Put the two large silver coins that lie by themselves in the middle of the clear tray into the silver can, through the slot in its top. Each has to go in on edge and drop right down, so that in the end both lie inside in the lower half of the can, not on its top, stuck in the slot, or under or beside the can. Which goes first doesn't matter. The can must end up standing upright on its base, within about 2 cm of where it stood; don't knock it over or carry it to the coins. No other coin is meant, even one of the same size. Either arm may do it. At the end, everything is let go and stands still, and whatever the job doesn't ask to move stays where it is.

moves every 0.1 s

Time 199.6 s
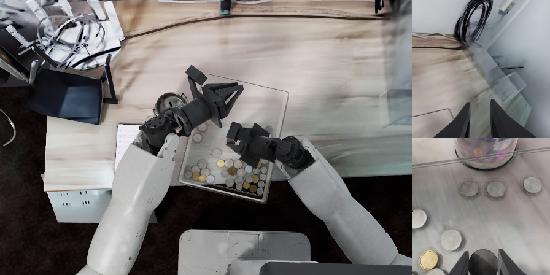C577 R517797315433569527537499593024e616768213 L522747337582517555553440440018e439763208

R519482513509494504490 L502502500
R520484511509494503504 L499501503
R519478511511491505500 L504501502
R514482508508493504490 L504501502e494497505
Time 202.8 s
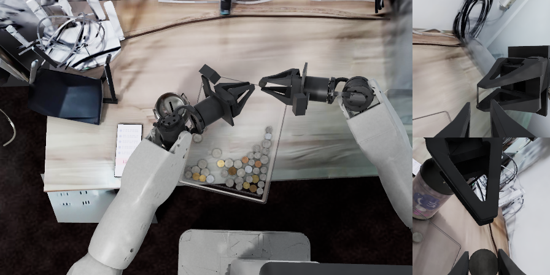C577 R534755341404523516497434575024e633757236 L528752340582518555553440440018e437762213

R501500500500500500490
L504503502
R500499500500500500504 L507505504
L508506504
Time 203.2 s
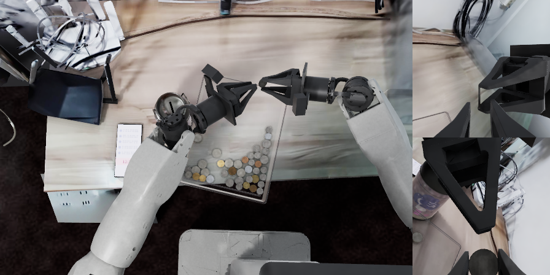C577 R534755341404523516497434575024e633757236 L530754341582518555553440440018e438762214

R500499500500500500490 L507504503
L503502502
R500500500500500500504 L504502502
L505502503
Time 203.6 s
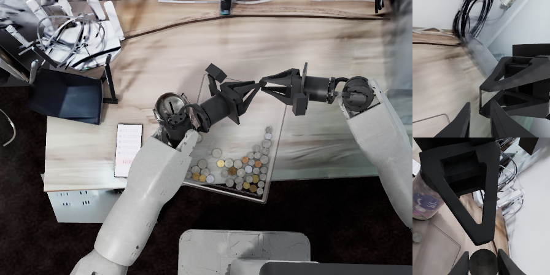C577 R534755341404523516497434575024e633757236 L532755341582518555553440440018e439763215

R500500500500500500490 L506503503
L505502503
R500500500500500500504 L502501502
hold
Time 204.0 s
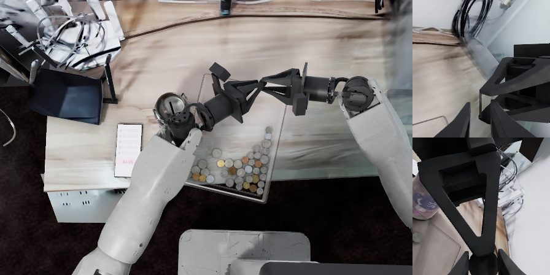C577 R534755341404523516497434575024e633757236 L533755342582518555553440440018e440763216

R500500500500500500490
hold
R500500500500500500504 L500500500500500500482
L500500500500500500482
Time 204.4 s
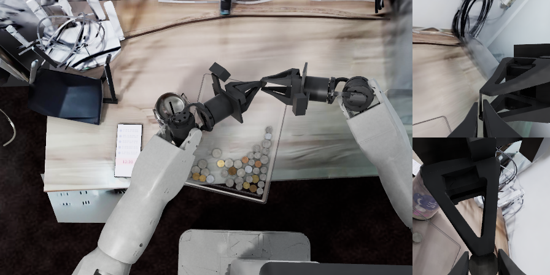C577 R534755341404523516497434575024e633757236 L533755342582518555553440440003e441763216

R500500500500500500490 L500500500500500500495
hold
R500500500500500500504
hold
